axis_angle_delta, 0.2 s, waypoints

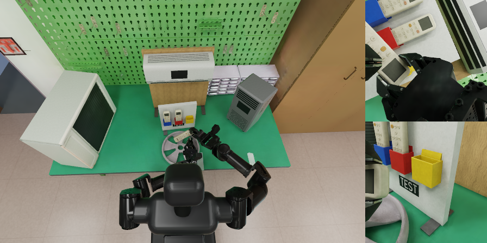R 560 -68 170, 63 59 -50, -31 -40 -87, 46. L 503 -48 156, 99 3 10, 6 -91 -41, 0. Camera -94 -1 1394, 52 0 -86, 0 -100 0

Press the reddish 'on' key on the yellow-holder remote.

right position: 0.0 0.0 0.0; gripper: 0.4
left position: 0.7 -0.2 0.4; rotation: -0.64 -0.76 -0.11 0.3
